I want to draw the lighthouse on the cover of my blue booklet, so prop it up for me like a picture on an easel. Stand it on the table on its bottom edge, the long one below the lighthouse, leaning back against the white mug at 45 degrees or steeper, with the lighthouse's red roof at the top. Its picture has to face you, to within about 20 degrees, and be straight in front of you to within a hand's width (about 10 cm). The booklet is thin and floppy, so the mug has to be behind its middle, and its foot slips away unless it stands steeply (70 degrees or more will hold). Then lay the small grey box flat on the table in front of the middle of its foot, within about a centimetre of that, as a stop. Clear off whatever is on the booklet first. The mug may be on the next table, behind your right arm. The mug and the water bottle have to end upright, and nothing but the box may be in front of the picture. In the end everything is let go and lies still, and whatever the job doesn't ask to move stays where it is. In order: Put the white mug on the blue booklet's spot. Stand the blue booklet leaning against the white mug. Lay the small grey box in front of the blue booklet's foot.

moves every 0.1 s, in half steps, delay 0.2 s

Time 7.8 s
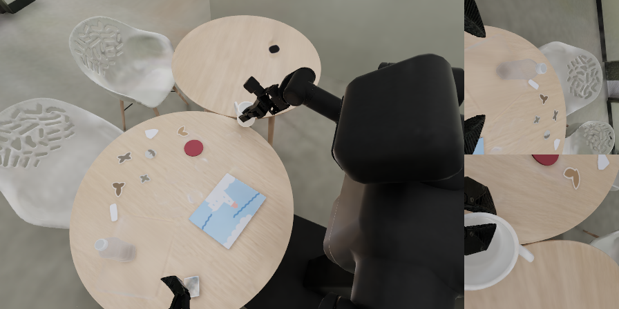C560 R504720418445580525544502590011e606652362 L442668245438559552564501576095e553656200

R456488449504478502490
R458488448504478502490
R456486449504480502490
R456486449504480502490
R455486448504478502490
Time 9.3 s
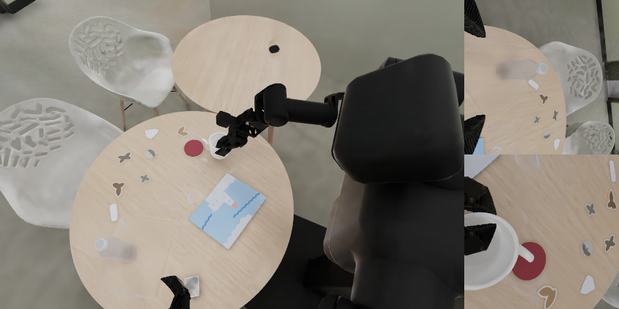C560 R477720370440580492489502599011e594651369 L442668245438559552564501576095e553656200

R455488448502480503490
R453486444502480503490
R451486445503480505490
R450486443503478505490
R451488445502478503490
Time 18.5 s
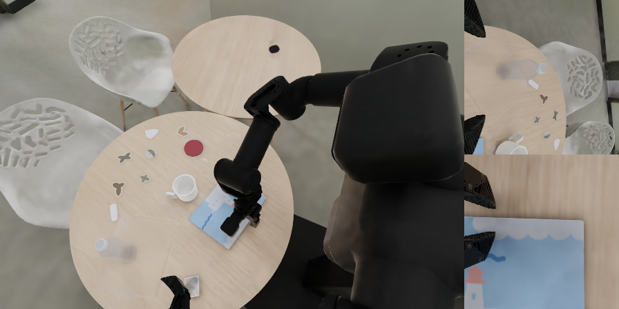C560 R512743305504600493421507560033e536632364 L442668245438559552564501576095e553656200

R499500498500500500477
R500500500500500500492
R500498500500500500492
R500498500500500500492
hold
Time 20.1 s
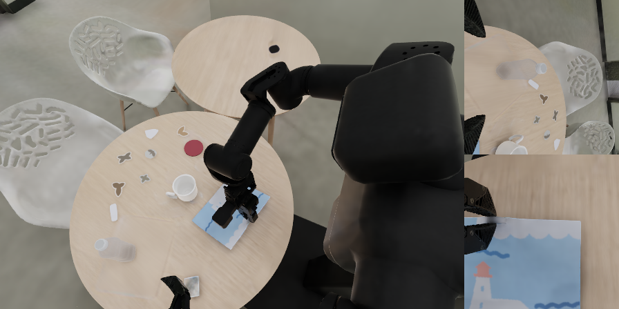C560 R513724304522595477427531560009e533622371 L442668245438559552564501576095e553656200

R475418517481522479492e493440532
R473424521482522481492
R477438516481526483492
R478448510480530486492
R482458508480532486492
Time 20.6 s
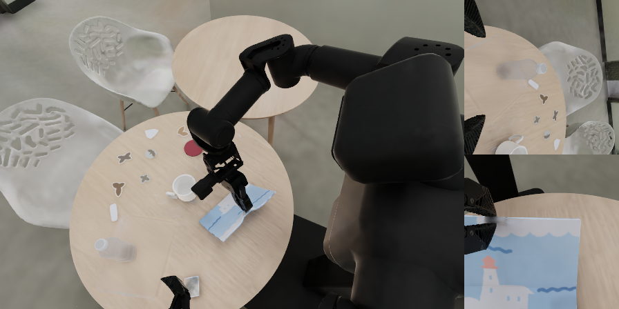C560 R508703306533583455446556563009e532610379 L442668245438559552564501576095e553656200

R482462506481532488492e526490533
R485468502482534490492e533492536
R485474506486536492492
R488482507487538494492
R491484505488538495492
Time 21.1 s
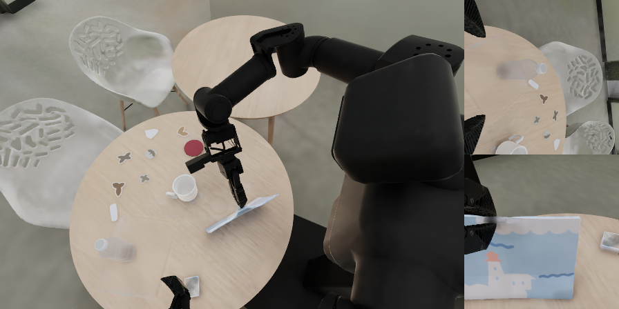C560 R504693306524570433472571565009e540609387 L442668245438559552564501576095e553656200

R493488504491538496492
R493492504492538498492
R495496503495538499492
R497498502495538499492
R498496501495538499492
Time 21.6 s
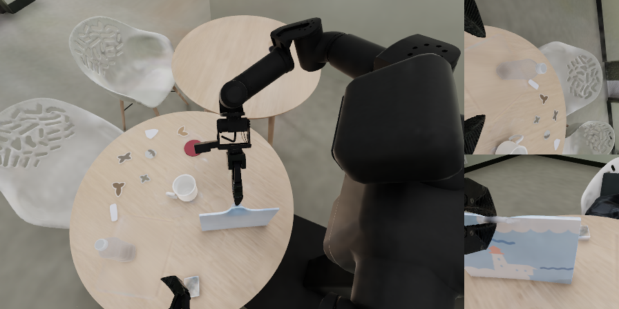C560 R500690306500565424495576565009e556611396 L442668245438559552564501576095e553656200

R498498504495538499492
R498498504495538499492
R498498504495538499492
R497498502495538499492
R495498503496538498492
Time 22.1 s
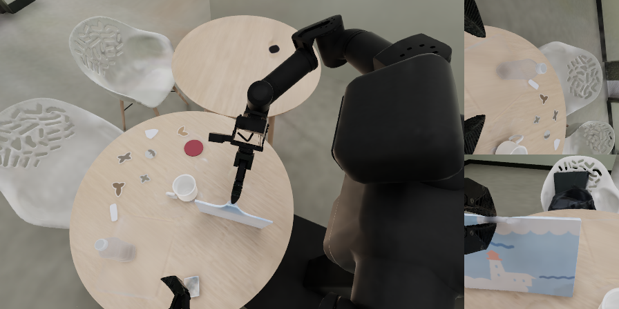C560 R497689307473561426517579559009e573613401 L442668245438559552564501576095e553656200

R496500505496538498492
R494500506497538499492
R494502506499536498492
R492500502499536498492
R490500503497538499492
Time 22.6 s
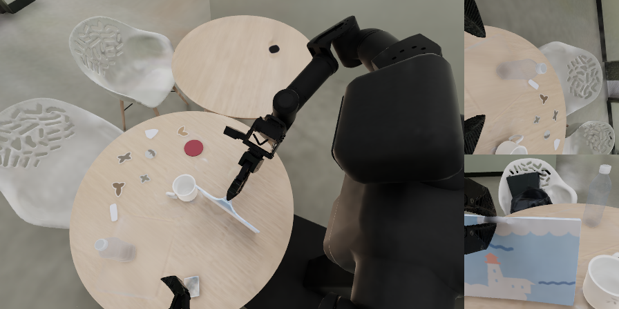C560 R493689310449561439536580548009e584615402 L442668245438559552564501576095e553656200

R494502501497536499492
R494504501497536499492
R489500497497534499492
R489502497497534499492
R485500497497536499492
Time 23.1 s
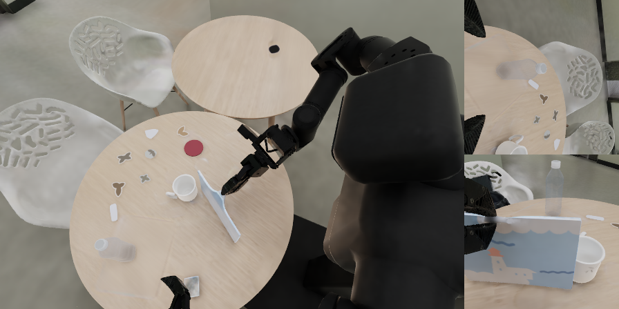C560 R488689314430561462551579533009e588623398 L442668245438559552564501576095e553656200

R485500497497536499492
R483498494496536500492
R482500497496536500492
R481502500497536502492
R478500502498536501492
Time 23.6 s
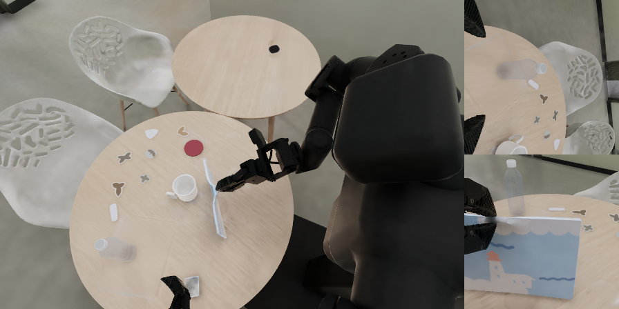C560 R482689318421561488559579513009e583637387 L442668245438559552564501576095e553656200

R476500503498536501493
R472498503497536502493e474558413
R474498504498534501493e487554408
R485500502498522501493
R487502501498520501493
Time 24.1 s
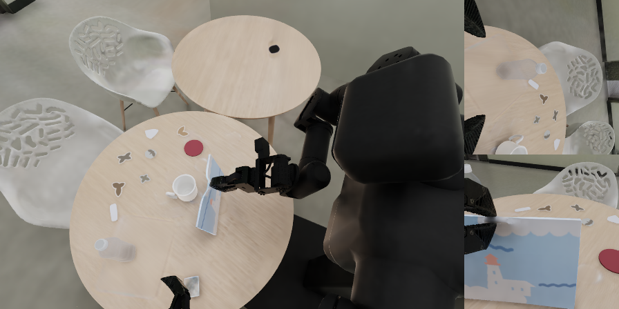C560 R477689322422561514560580493008e576650369 L442668245438559552564501576095e553656200

R484500509501522502493
R481496504499520503493e516530428
R488498503498516501493e532528437
R496506505497518499493
R492504507500518500493
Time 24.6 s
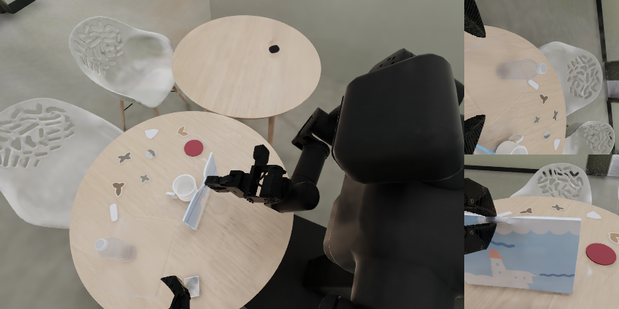C560 R473688324425560527558580483008e575657355 L442668245438559552564501576095e553656200

R487498505500518500493
R489496504500514500493e514512441
R491496501499508503493e520510458
R503504501
hold
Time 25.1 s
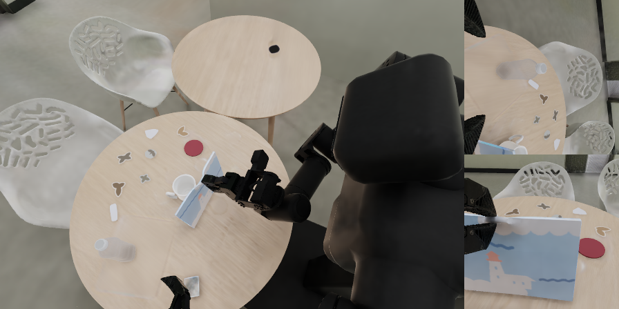C560 R471689326429560536555580476008e577660344 L442668245438559552564501576095e553656200

hold
hold
hold
hold
hold
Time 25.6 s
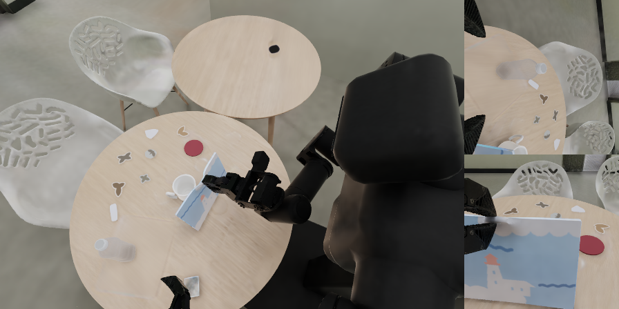C560 R471689326429560536555580475008e578660342 L442668245438559552564501576095e553656200

hold
hold
hold
hold
hold
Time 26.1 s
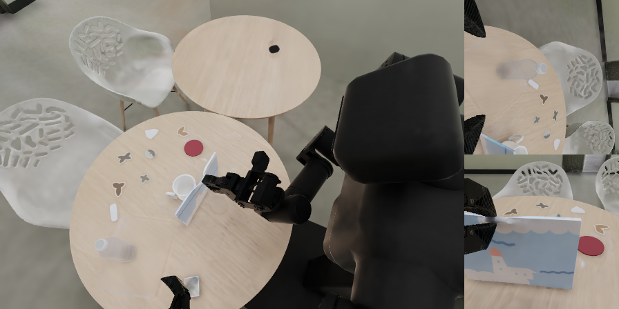C560 R471689326429560536555580475008e578660342 L442668245438559552564501576095e553656200

hold
hold
hold
hold
hold
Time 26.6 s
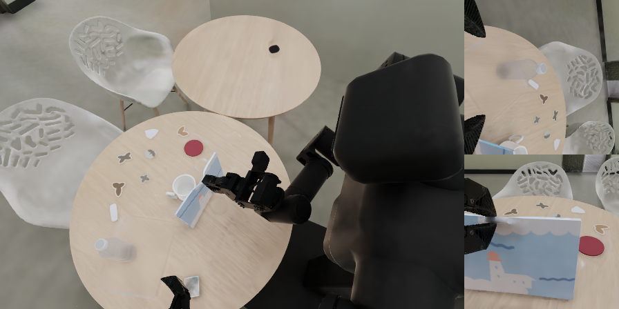C560 R471689326429560536555580475008e578660342 L442668245438559552564501576095e553656200

hold
hold
hold
hold
hold
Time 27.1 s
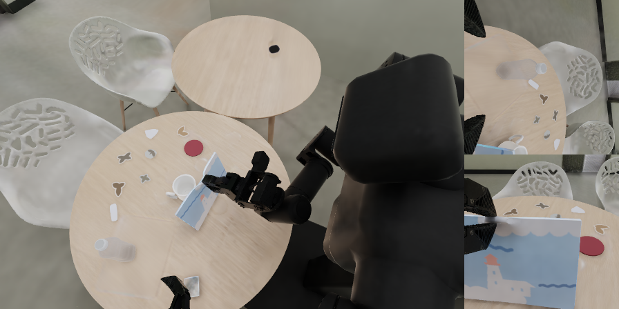C560 R471689326429560536555580475008e578660342 L442668245438559552564501576095e553656200

hold
hold
hold
hold
hold
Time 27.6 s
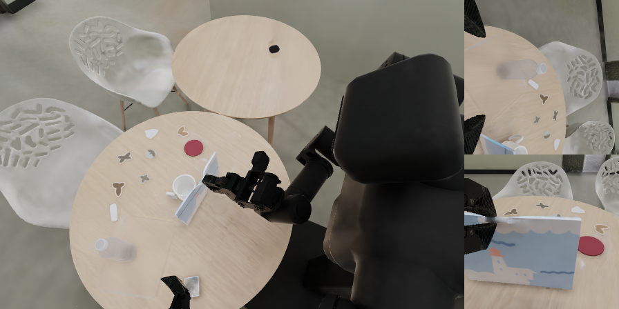C560 R471689326429560536555580475008e578660342 L442668245438559552564501576095e553656200

hold
hold
hold
hold
hold
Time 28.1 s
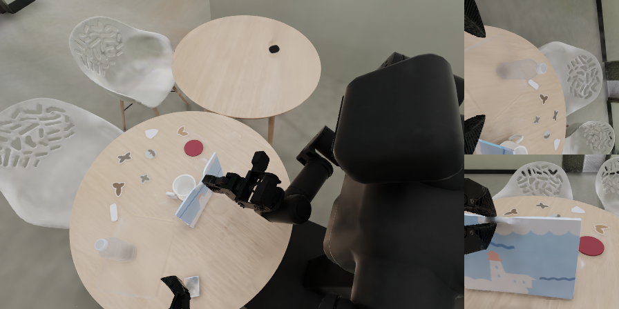C560 R471689326429560536555580475008e577660342 L442668245438559552564501576095e553656200

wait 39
R480500509
R459502517500496500493
R445498525
R452496528503498501493
R468496521
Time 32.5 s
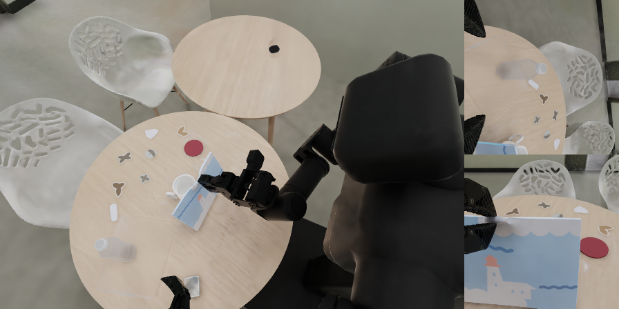C560 R465690327428561534556580476008e574660343 L442668245438559552564501576095e553656200

R474502515
R477512511500498500493
R478510510
R486506511
R493508509
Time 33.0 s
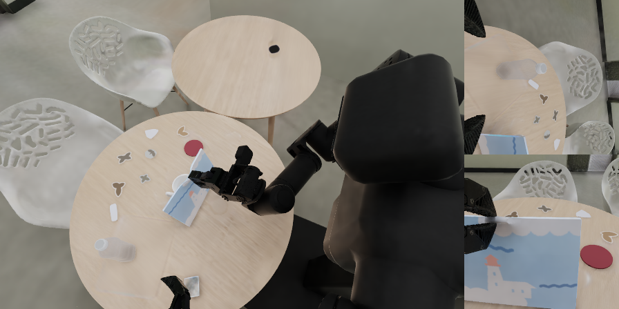C560 R458691330428561533556580477008e570659345 L442668245438559552564501576095e553656200

R496512505
R498516504
R498518501
R502520499
R502514499
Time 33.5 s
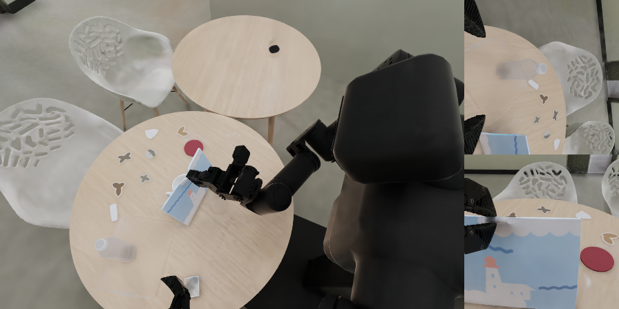C560 R457694332427560534555580477008e570659345 L442668245438559552564501576095e553656200

R502508499
R502506499
R502506499
R502506499
R501504497
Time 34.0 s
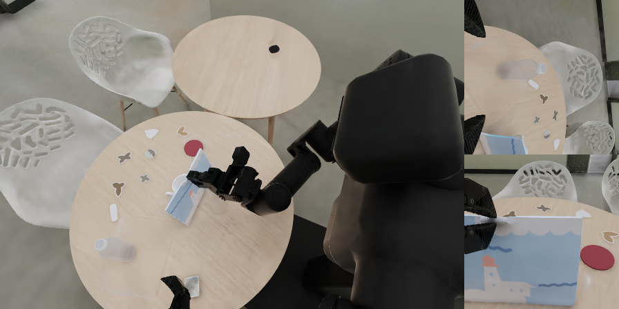C560 R457695332427560534555580477008e571659345 L442668245438559552564501576095e553656200

R501504497
R502504499
hold
hold
hold
hold
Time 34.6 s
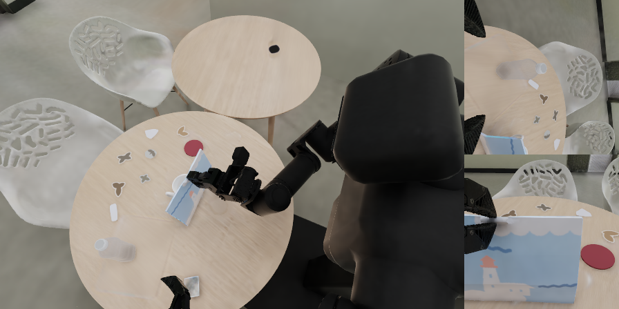C560 R457695332428560534556580477008e571659345 L442668245438559552564501576095e553656200

R502500499500498500528
R502500499500498500528
R520482495500500500523
R538462489499500503510
R548446507490500503500
R553438531485498502500
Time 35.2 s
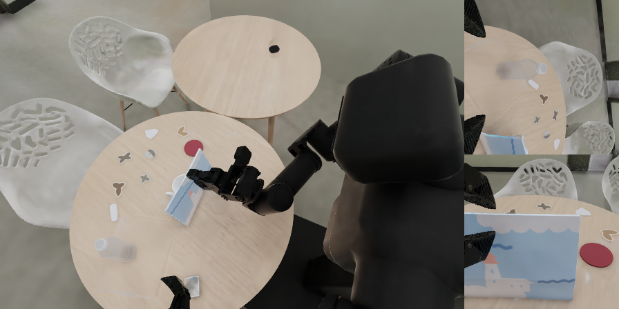C560 R461692331427560533556580477034e573658349 L442668245438559552564501576095e553656200

R544428562482500506500
R537430578479500508500
R534430582478500506500
R535428584480500505500e567466574
R535426584479500508500e574460566
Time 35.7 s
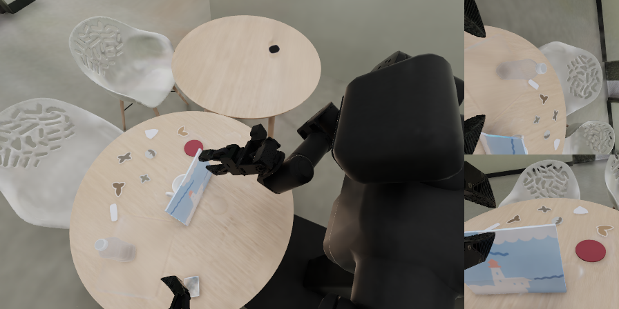C560 R472677342426564520555575463035e584654364 L442668245438559552564501576095e553656200

R539430586478502506500
R539428586480502505500
R536424585481502507500
R537430583481502507500
R534434582483504507500
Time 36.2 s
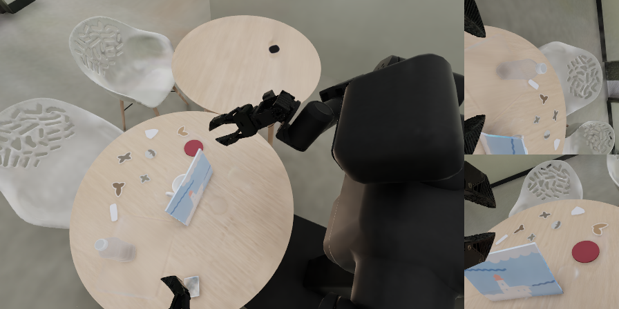C560 R480661360423564504553567448035e600644378 L442668245438559552564501576095e553656200

R524462556493504504500
R510488524
Re502508492
Re499508491
hold
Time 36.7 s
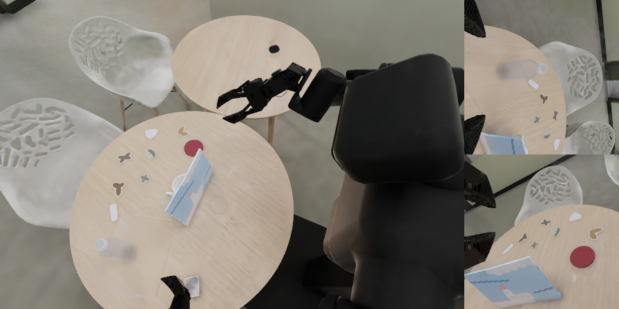C560 R485653370422562501551564443035e612639379 L442668245438559552564501576095e553656200

hold
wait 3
L499500503e500500500
L496502509499502503500e499500498
L491504519e498498497
L487510529499504505500e494498494
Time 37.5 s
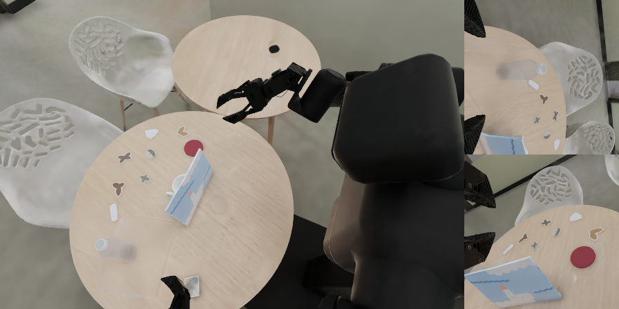C560 R485653370421562501550565442035e611640379 L441667246437558552565502576095e553656200

L483510538500506507500e493498492
L485514549500508507500e492498491
L481514555501506509500e491496489
L483512566503506510500e491496489
L485514569506506510500e490496487
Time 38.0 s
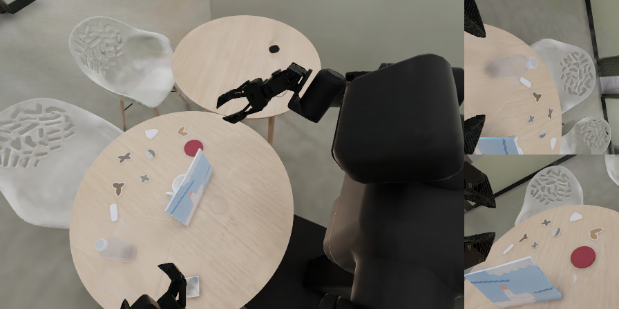C560 R485653370421562501550565442035e611640379 L436670256435554554567507574095e551656198

L487514573508504509500e490496487
L493520571509500507500e489494486
L498520571510496506500e488494484
L502524566514494504500e488494484
L507530559516490500500e490492483
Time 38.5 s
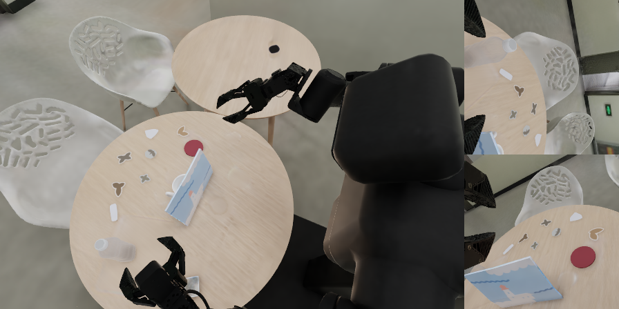C560 R485653370421562501550565442035e611640379 L433672274431543558566507575095e548655195

L510542545513486495500e490492483
L517552532513484490500e490492483
L518558519512478488500e490492483
L523572503509474483500e490490483
L532584491506474478500e491490484
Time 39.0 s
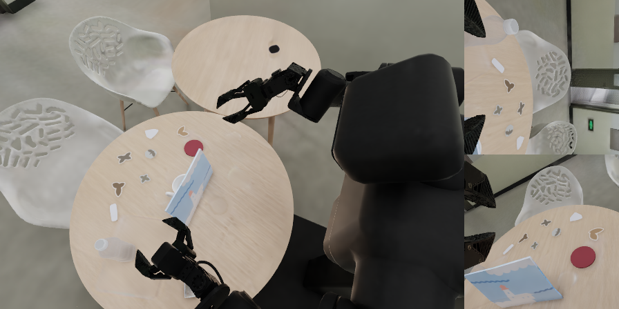C560 R485653370421562501550565442035e611640379 L434681283423538551553494585095e546653191

L535590472503470477500e493490483
L541596460499468475500e493490483
L551604449494468474500e493490483
L555602440491470473500e494490485
L559600435489470474500e494490485
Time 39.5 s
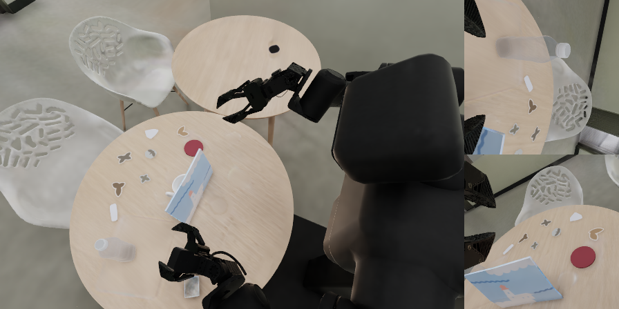C560 R485653370421562501550565442035e611640379 L442703274420553528524484596095e543651187

L562592428488470475500e495492487
L564584432486474476500e496492489
L558570433485478479500e496492489
L554558438487482482500e497492490
L544544449489484486500e497494490
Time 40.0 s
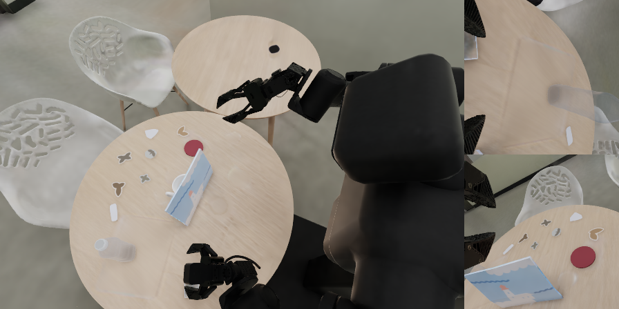C560 R485653370421562501550565442035e611640379 L457725257430572502495493600095e542649184

L537534460491488489500e497496495
L522518478494494494500e498498497
L508506490e499500498
L502502496
hold
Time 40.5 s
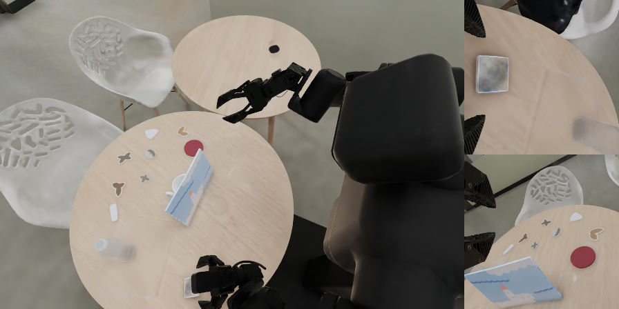C560 R485653370421562501550565442035e611640379 L464731248436576491486500599095e541648183

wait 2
L492522498500500500492
L485538495500500500492
L482536497500500500493
L488518500
L489514502
L490518503
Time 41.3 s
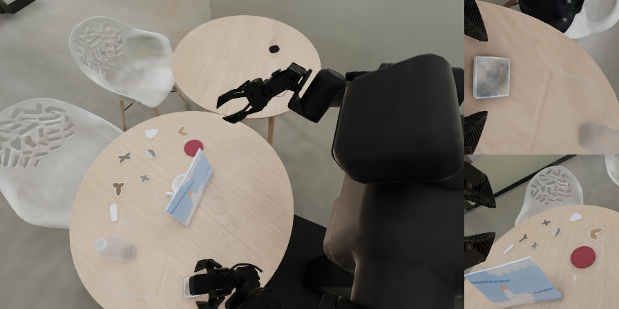C560 R485653370421562501550565442035e611640379 L462738247436577491486500599088e541649185

L489518502
L490514503
L492512502
L493510504
L493508504
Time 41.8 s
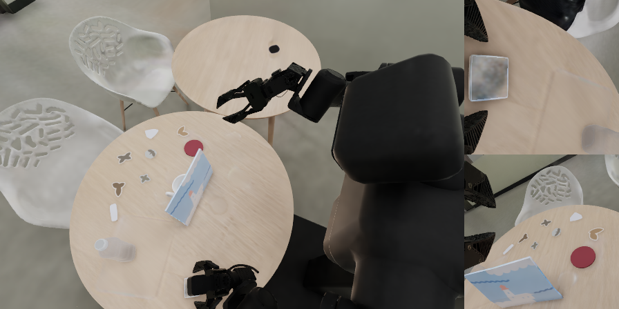C560 R485653370421562501550565442035e611640379 L460742246437577491486500599088e540651187

L493508504
L495508503
L495504503
L496500505
L499498505
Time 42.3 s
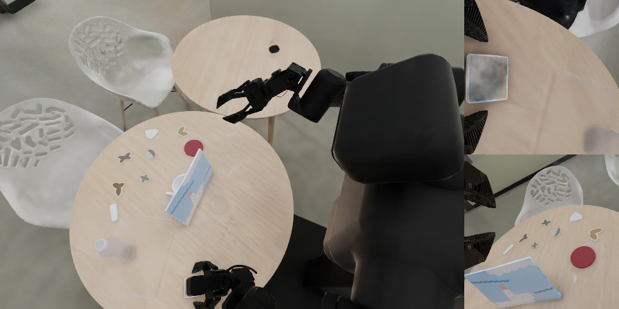C560 R485653370421562501550565442035e611640379 L459744246437577491486500599088e540651188

L499500505
L500500504
hold
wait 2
L498498501500500500469
L498496501500500500469
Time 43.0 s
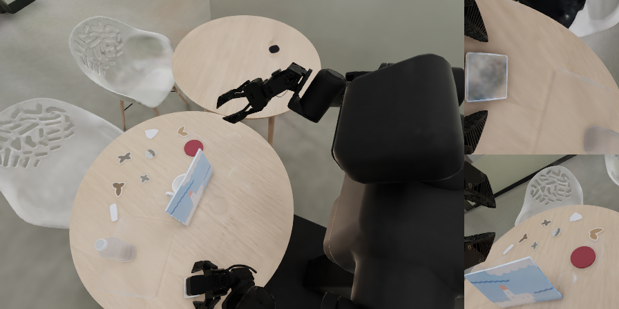C560 R485653370421562501550565442035e611640379 L459744247436577491486500599088e540651188

L500496500500500500473
L499496498500500500486
L501498497499500498494
L500500496499500498494
L498500497500500500494
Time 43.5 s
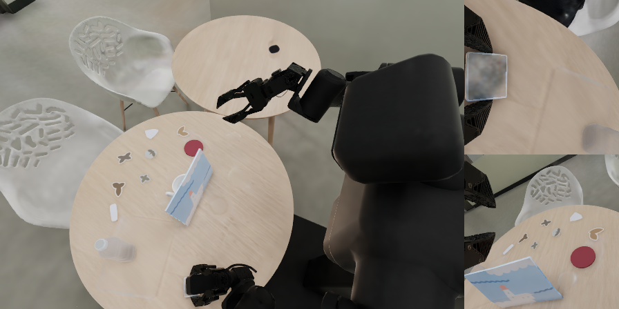C560 R485653370421562501550565442035e611640379 L459743247437577491486500599063e540651189

L498500497498498501504
hold
hold
hold
hold
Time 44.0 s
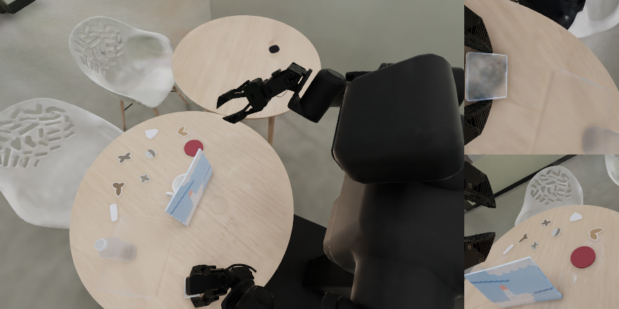C560 R485653370421562501550565442035e611640379 L459743247436577490486500599063e539651188

L501470509500502500490
L503442517
L506450541501508502490
L511476558502512499490
L514494571502512499490
L510496576501512502490
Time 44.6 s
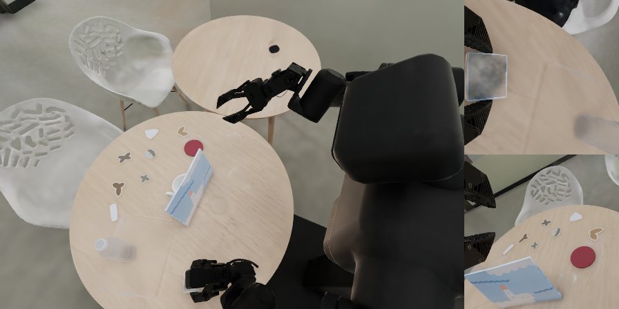C560 R485653370421562501550565442035e611640379 L460736254437577494491501600063e538651188

L513502574500512500490
L512502572500512500490
L510500573500512500490
L513502574500512500490
L510502573501512502490
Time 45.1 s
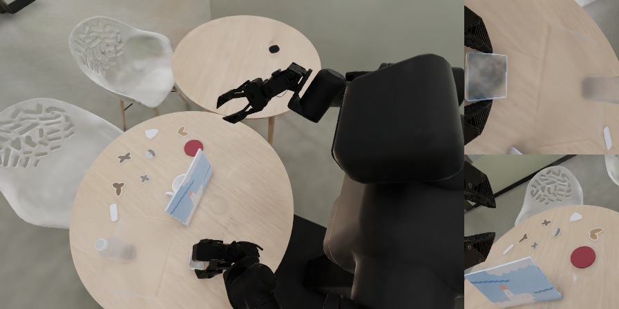C560 R485653370421562501550565442035e611640379 L463736272436577501501500600063e536656197

L512502572500514500490
L511502575500514500490
L509500574501512502490
L511500575500512500490
L513500574500512500490
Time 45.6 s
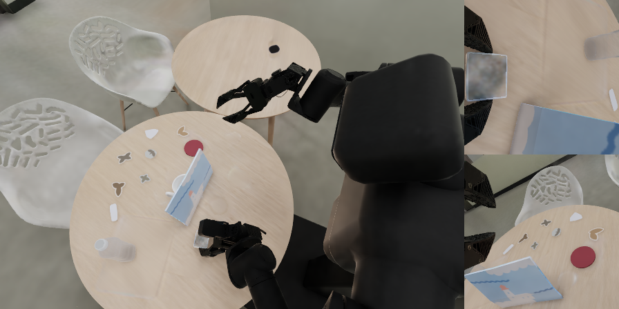C560 R485653370421562501550565442035e611640379 L466736290436577508513500599063e534660207

L510500573501512502490
L512502572500512500490
L512502572500512500490
L510498576500514500490
L510502573500514500490e469500546
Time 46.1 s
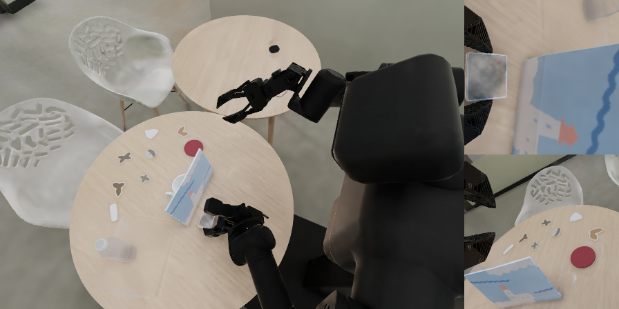C560 R485653370421562501550565442035e611640379 L470737308438577515523500597063e531662219

L508500569501512502490e466498545
L505498544499508503490
L499504538500506500490
L495512535
L495512535500504500490
